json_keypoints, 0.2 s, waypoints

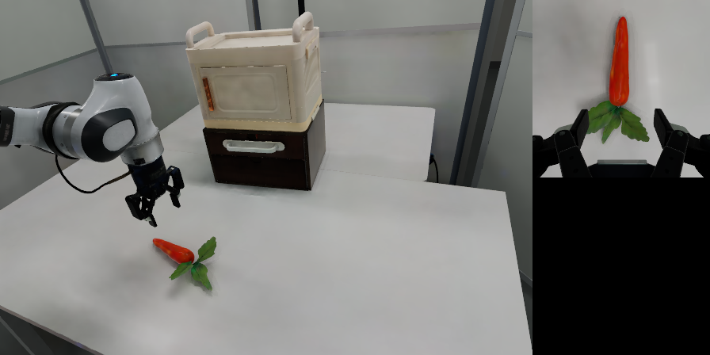R 527 55 160, 3 4 -100, 100 -7 3, 75. Camera 130 -555 667, 68 49 -55, 52 -85 -13
{"arm": {"points": [523.3, 50.3, 279.8, 479.6, 57.7, 158.6, 574.3, 51.4, 161.3]}}

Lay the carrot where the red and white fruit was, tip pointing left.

{"arm": {"points": [523.9, 50.2, 281.1, 476.8, 53.8, 160.9, 572.1, 46.5, 161.3]}}
